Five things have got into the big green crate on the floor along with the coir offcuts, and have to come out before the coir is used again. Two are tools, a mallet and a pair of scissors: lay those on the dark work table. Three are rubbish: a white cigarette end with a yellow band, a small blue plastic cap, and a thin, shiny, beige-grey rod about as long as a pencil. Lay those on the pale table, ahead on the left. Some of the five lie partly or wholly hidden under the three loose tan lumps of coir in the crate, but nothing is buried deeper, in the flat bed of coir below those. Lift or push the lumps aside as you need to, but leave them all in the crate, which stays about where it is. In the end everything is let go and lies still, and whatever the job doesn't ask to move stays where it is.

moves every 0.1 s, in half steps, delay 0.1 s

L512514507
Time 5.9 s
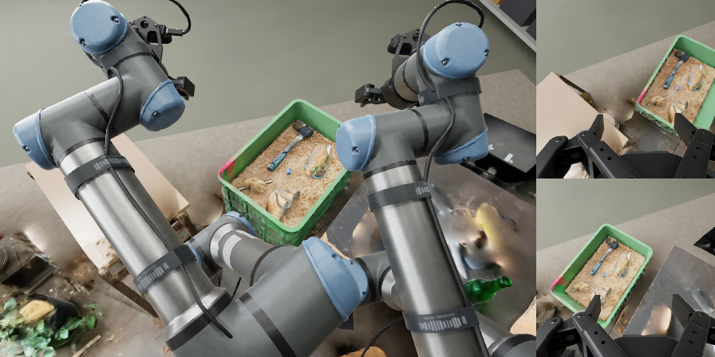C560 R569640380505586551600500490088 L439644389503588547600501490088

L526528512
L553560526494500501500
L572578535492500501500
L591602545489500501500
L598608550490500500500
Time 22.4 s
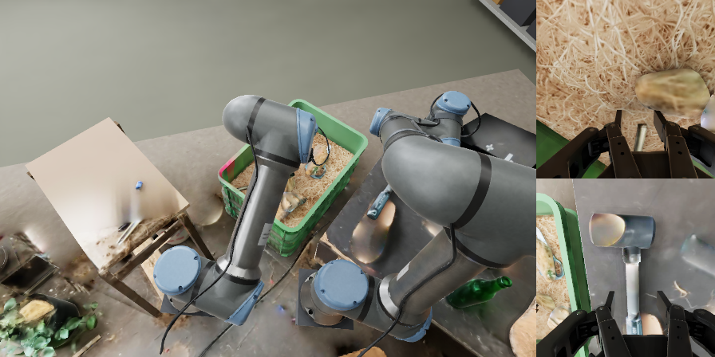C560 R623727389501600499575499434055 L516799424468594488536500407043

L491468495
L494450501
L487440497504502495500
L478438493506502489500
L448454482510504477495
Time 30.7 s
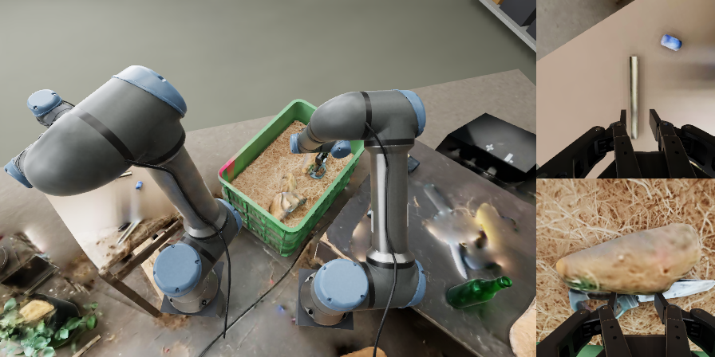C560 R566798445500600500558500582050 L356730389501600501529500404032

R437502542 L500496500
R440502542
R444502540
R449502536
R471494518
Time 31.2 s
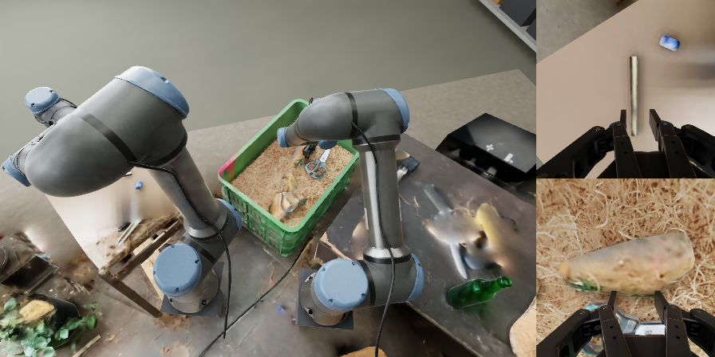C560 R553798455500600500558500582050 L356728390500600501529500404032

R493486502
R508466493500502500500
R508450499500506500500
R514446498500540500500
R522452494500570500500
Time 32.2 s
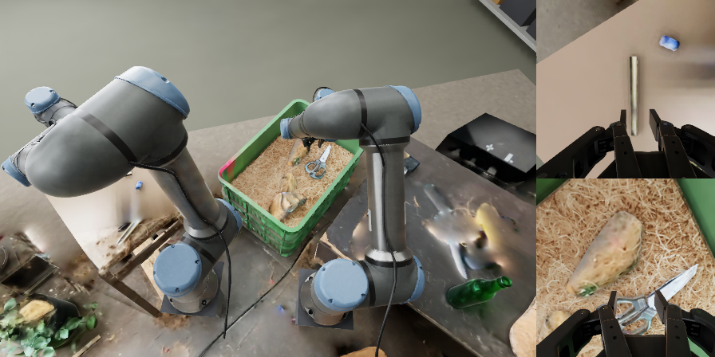C560 R557786454500600500597500524050 L356728389500600501529501404032

R539500489500592500500
R540508488500592500500
R541516486500592500500
R533528490500562500500
R525540491500536500500
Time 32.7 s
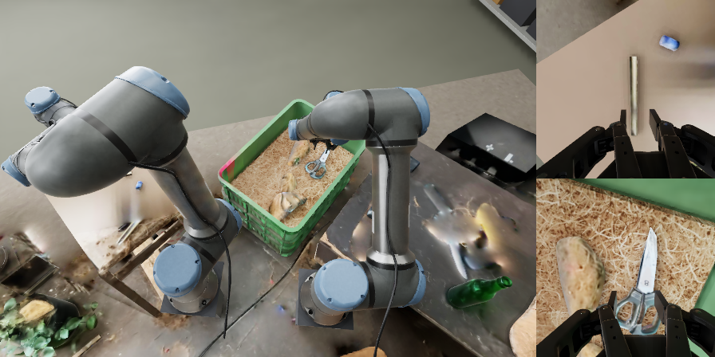C560 R566787451500600500589500455050 L356728389500600501529501404032

R511530496500508500500
R507514498
hold
hold
R509514495498498499500
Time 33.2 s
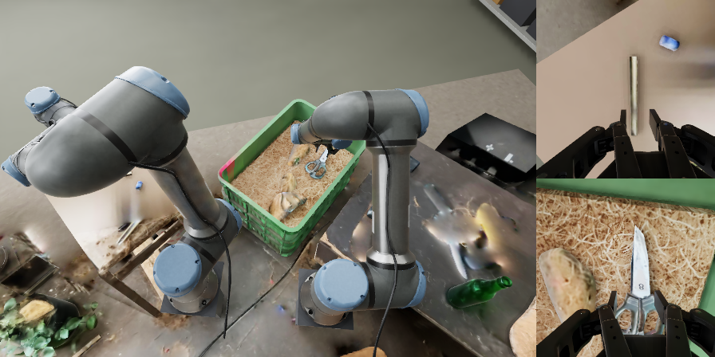C560 R568792450500600500585500447050 L356728389500600501529501404032

R517526491498494499500
R516542492500494500500
R511548496
R504544498
R502534501
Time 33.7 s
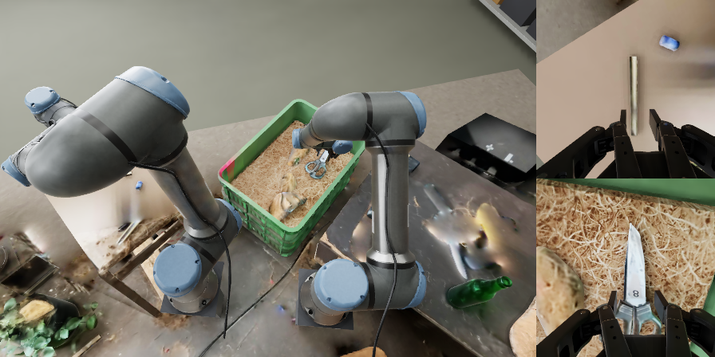C560 R570799449500600500586500450050 L356728389500600501529501404032

R500518503500500500460
R500508503500500500460
R500500503500500500460
R500500500500500500467
R500500500500500500469
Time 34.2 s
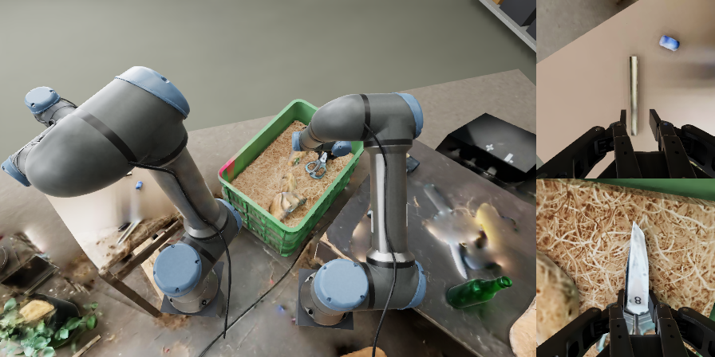C560 R570802449500600500586500450031 L356728389500600501529501404032

R500500500500500500469
R502500501500500500469
hold
R500482500 L517502501500498500500
R500462500 L536504503500494500500
R500418500 L576506506500482500500
R500390503 L604508509500474500500
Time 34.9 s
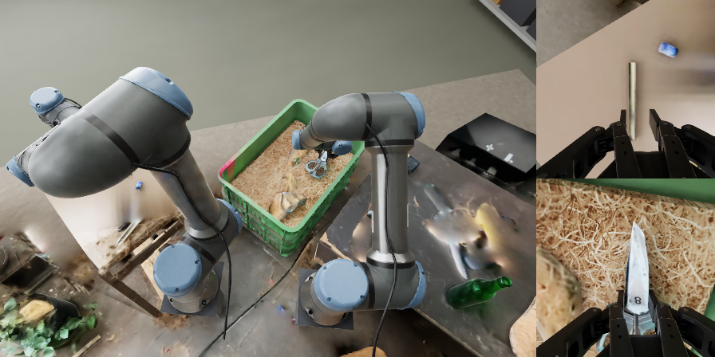C560 R570798449500600500586500450031 L360729390500600501531500405032

R500358503 L637508510500462500500
R500348503 L647510510499456502500
R501340498 L654510510499448502500
R501340498 L653510512500444500500
R513342487 L653510512500440500500
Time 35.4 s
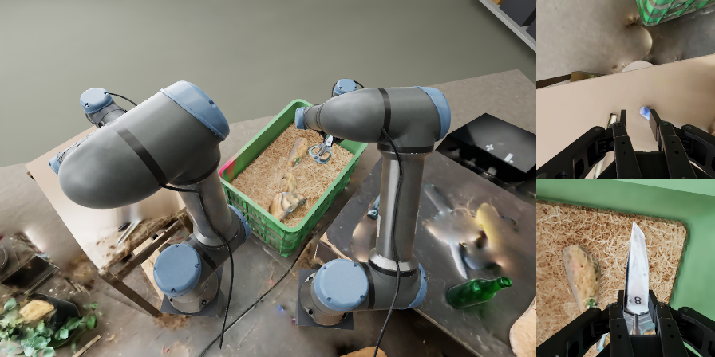C560 R570767449500600500586500450031 L391731392500600500560500420032

R523344480500504500490 L655510511500436500500
R545360459 L655512511500434500500
R558376444500506500490 L655510511502432501500
R582408420501506498490 L654512510502430501500
R595428407500508500490 L655510511500428500500
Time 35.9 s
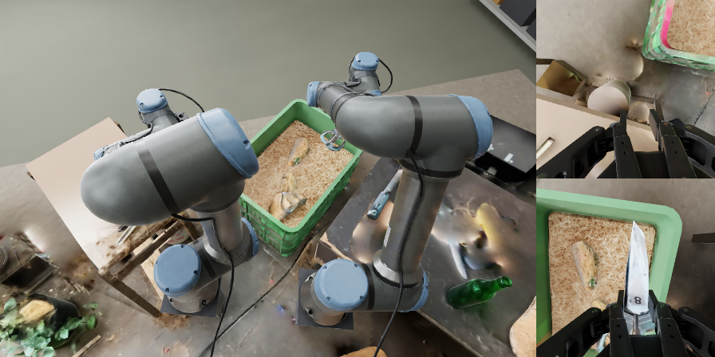C560 R578736441500600500585500447031 L426733394500600500591500459032

R609462392500508500490 L654512510500428500500
R612476392500506500490 L655512511500430500500
R611494389500506500490 L655512511500430500500
R613494390501506498490 L655510511500432500500
R611498389500508500490 L654514513500434500500
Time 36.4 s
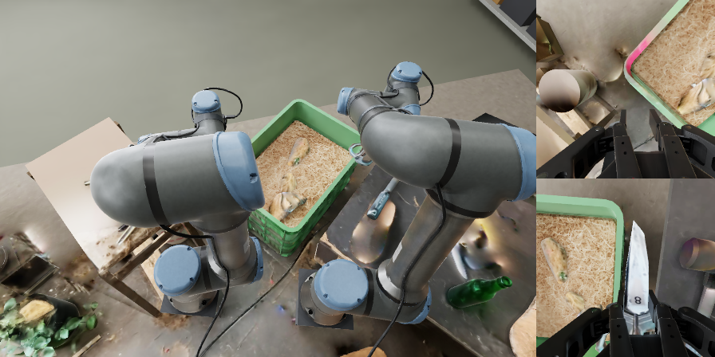C560 R602728417500600499582499443031 L461736396499600500599501514032

R611498389500508500490 L655518511500438500500
R613498390500508500490 L650538512500442500500
R613498390502506501490 L645552511500444500500
R610498390501506498490 L628584511500450500500
R609498392500506500490 L612602508500454500500
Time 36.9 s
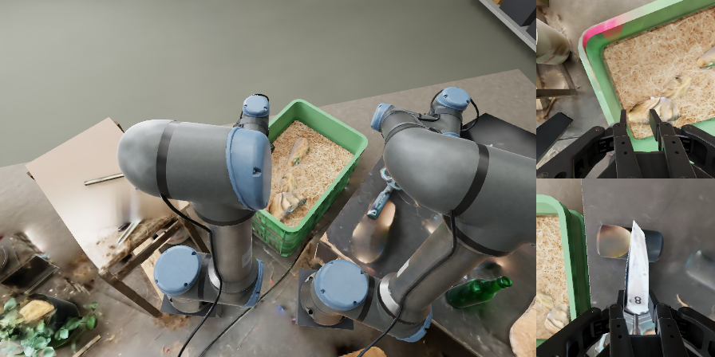C560 R627728392500600500579500438031 L495743398499600500582501558032

R596508405 L582628505500466500500
R586520415 L562638505500474500500
R560550442500502500490 L533638503500488500500
R543572455 L519630502
R522580479 L506608499
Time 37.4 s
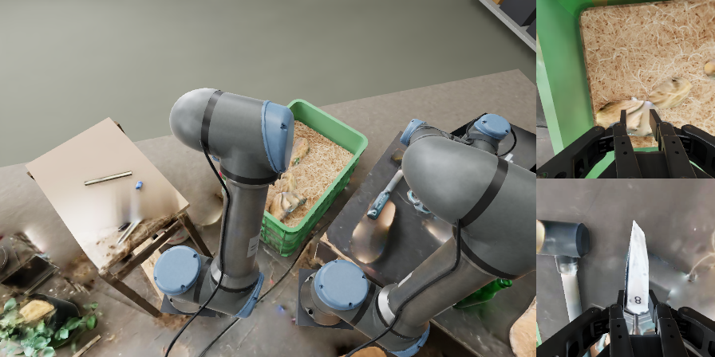C560 R646734373500600499577499436031 L511771399499600500567501574032

R510572487 L503594500
R501552498 L500568500
R500538497 L500554500
R501518498 L500526500
R501508498 L502512501
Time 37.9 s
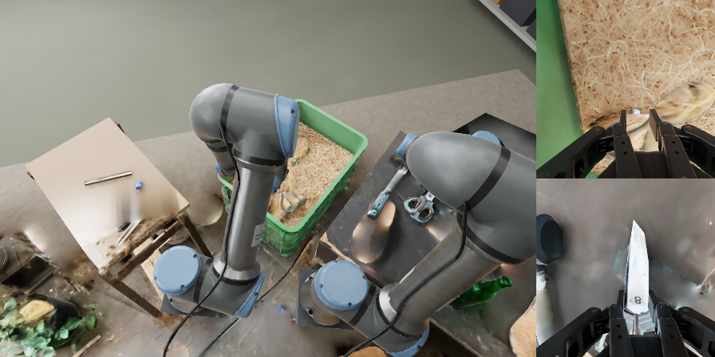C560 R648746371500600499577499436031 L511789399499600500567501574032

hold
hold
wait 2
R500500500500500500521 L499524502
R500498500500500500521 L495546504500504500500
R500478500500500500521 L496562502
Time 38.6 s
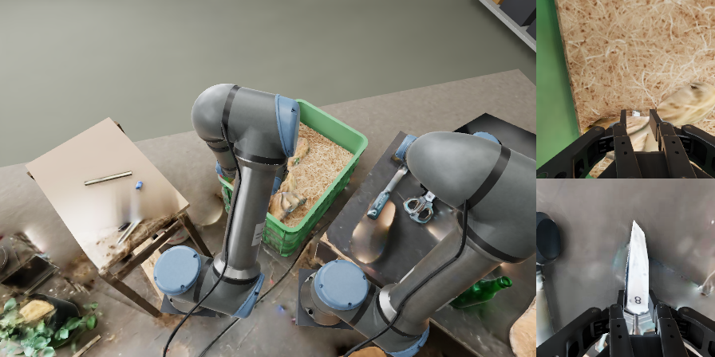C560 R648747371500600499577499436035 L511791399499600500567501574032

R500456500500500500514 L500560500
R502424501 L521540483
R502412501 L539522469
R502416501 L552504459
R500432503 L550504458
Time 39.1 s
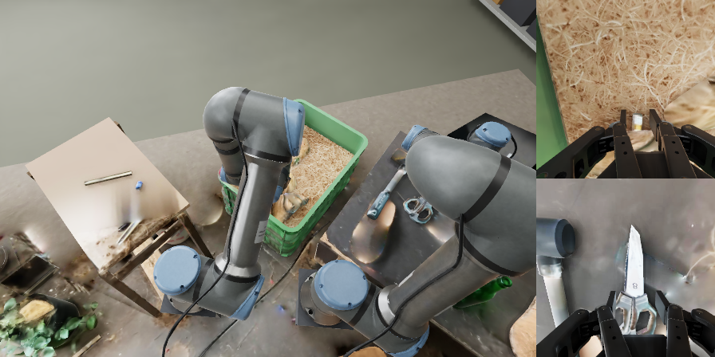C560 R648734371500600499577499436052 L515801396499600500569501573032

R500462503 L523494477500502500500
R500482503 L497488498500506500500
L479482511500508500500
L481482511500508500500
L489488507
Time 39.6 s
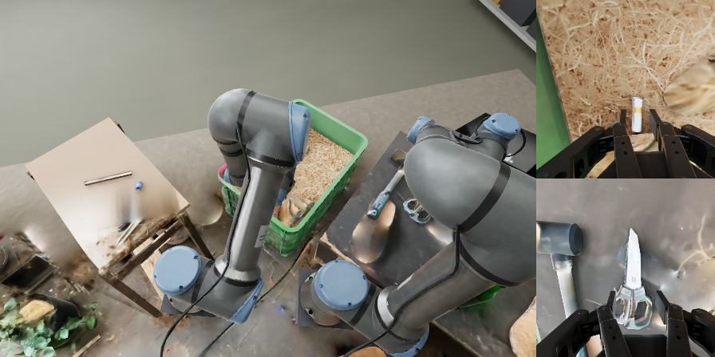C560 R648728371500600499577499436052 L518799393499600500571501570032

L494494505
hold
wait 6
L504510498500506500500
L508522496500510500500
L506530495500508500500
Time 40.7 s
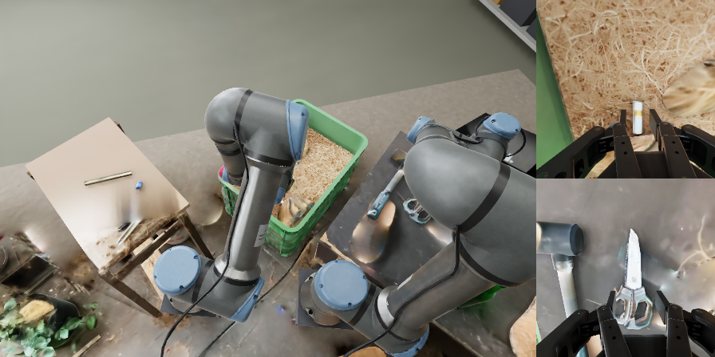C560 R648728371500600499577499436052 L517799394499600500573501568032

L504528495
L500518497500500500468
L501510498500500500468
L501504498500500500470
L500504497498500499487
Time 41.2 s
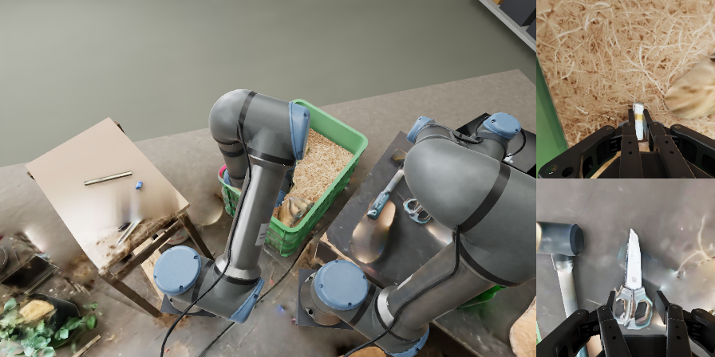C560 R648728371500600499577499436052 L518802394499600500575500566013

L500504497498500499488
L500504497498500499488
L500504497499500502488
L500504497
L500502497
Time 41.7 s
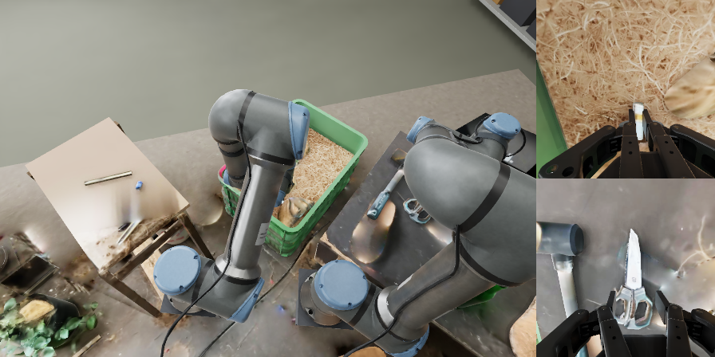C560 R648728371500600499577499436052 L518803394500600500575500566012

L500502497
L500502497
L488496509
L477488520
L472460526
L480434525
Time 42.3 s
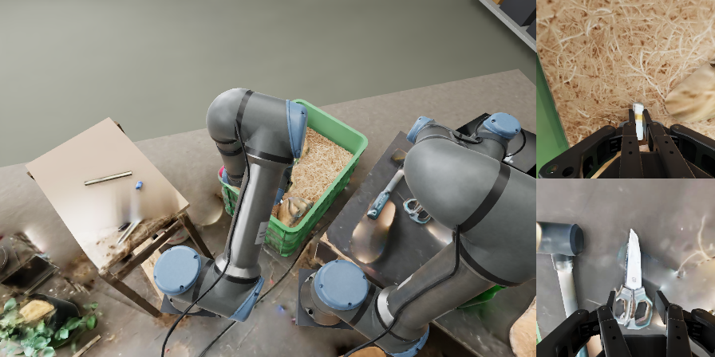C560 R648728371500600499577499436052 L515801396499600499575501566012

L487394517
L491372511
L494350508
L495348506
L486346505
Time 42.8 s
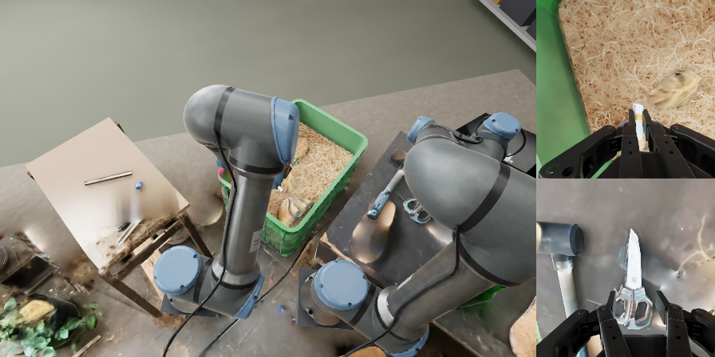C560 R648728371500600499577499436052 L513776399499600499575501566012

L479348504
L456354499
L439362494
L407390483
L389410477
